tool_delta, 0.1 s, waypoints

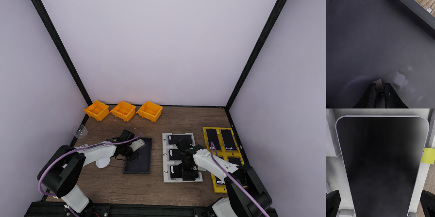R 139 822 292, -3 100 5, 3 5 -100, 87. L -157 835 393, 34 91 24, 63 -3 -78, 8. Camera 859, 1 73 69, 100 -1 0

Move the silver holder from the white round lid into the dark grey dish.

R500499499500500501501 L530494502508513499496
